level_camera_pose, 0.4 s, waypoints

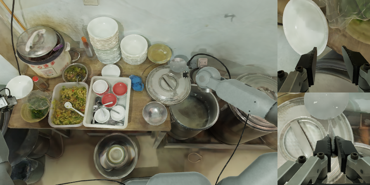R 275 909 541, -3 84 54, 100 0 7, 12. L -714 945 387, -21 84 50, 33 55 -77, 34. Camera 1095, 0 91 42, 100 0 0
R569727385497584554600500507012 L321736347479584550533555423034

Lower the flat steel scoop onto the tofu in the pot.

R590730351505584554600500491000
